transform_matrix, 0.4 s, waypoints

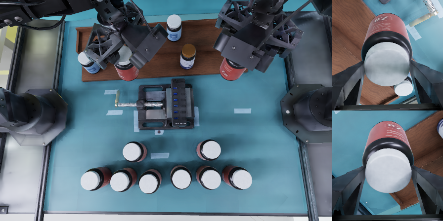R 102 -164 262, -1 -3 -100, 52 85 -3, 49. L 122 128 224, -1 4 -100, -81 59 3, 48. Camera -133 4 676, 22 3 -97, -1 -100 -3
right matrix: -0.851 0.525 -0.010 0.102 0.525 0.851 -0.029 -0.164 -0.007 -0.030 -1.000 0.262; gripper: 0.049
left matrix: -0.591 -0.807 -0.005 0.122 -0.806 0.590 0.044 0.128 -0.032 0.030 -0.999 0.224; gripper: 0.048

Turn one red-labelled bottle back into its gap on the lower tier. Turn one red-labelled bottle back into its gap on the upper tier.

right matrix: -0.484 0.875 -0.007 0.173 0.875 0.484 -0.005 -0.209 -0.001 -0.009 -1.000 0.228; gripper: 0.035
left matrix: -0.899 -0.438 -0.003 0.210 -0.438 0.899 0.017 0.100 -0.005 0.017 -1.000 0.224; gripper: 0.035
